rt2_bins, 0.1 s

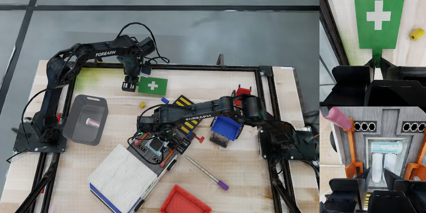R -2 -14 41, 0 0 -100, 60 80 0, 32. L 264 138 46, -1 0 -100, -99 11 1, 9. Camera -309 -5 1013, 42 2 -91, 3 -100 -1

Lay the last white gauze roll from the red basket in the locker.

0 128 128 128 128 128 128 153 128 128 128 128 128 128 255
